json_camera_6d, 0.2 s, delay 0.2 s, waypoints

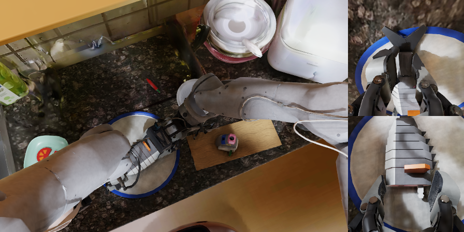R -63 94 794, -68 62 38, -58 -78 23, 67. L -175 177 763, -14 42 90, -57 -78 27, 17. Camera 812, 0 -33 -94
{"right": {"position": [-0.063, 0.094, 0.794], "rotation": [-0.440, 0.069, -0.896, -0.583, -0.780, 0.226], "gripper": 0.067}, "left": {"position": [-0.175, 0.177, 0.763], "rotation": [-0.813, 0.470, -0.345, -0.565, -0.779, 0.272], "gripper": 0.017}}

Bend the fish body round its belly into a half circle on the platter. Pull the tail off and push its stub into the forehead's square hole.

{"right": {"position": [-0.064, 0.091, 0.792], "rotation": [-0.441, 0.067, -0.895, -0.586, -0.777, 0.230], "gripper": 0.027}, "left": {"position": [-0.174, 0.184, 0.758], "rotation": [-0.726, 0.573, -0.381, -0.676, -0.696, 0.242], "gripper": 0.000}}
